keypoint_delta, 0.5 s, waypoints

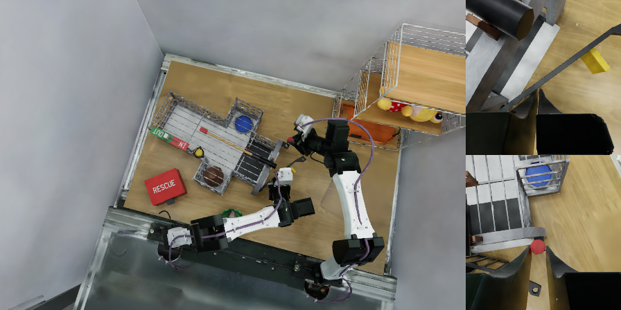R 225 932 241, -66 59 46, 58 1 81, 18. L 172 1035 99, -4 58 81, 100 -2 6, 0. Camera 1117, 0 98 19, 100 0 0

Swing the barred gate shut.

R501509499510501514490500485 L495502515469481511470481506
